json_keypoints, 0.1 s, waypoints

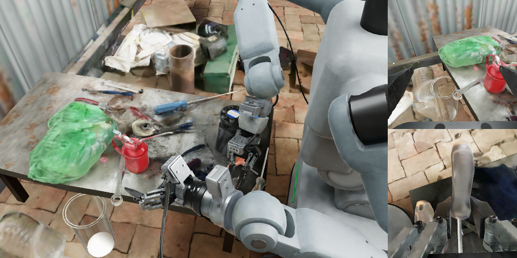R 226 175 81, 7 56 -83, 98 -21 -6, 24. L 421 331 246, 93 -26 -26, -27 -96 -4, 101. Camera 169 717 859, 21 -66 -72, -95 -31 0
{"right": {"points": [217.1, 108.2, 179.9, 204.2, 179.7, 81.8, 247.6, 170.1, 79.2]}, "left": {"points": [309.3, 361.6, 276.6, 404.4, 272.5, 243.5, 437.7, 389.2, 247.8]}}

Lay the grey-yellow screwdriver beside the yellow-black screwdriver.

{"right": {"points": [199.9, 117.2, 159.6, 197.2, 186.4, 61.1, 216.8, 182.5, 59.9]}}
